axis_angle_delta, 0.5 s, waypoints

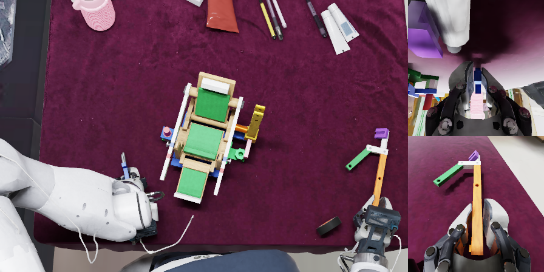R 290 -384 33, 93 -22 -28, -23 -97 0, 15. L 328 209 21, 42 11 -90, -25 97 0, 10. Camera 118 21 1326, 24 0 -97, 2 -100 0

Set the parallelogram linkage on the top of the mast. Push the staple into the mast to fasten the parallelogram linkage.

right position: 7.3 3.9 10.1; rotation: 0.80 0.53 0.26 22.9; gripper: 0.0
left position: 0.0 0.0 0.0; rotation: 0.33 -0.33 -0.88 0.1; gripper: 0.0
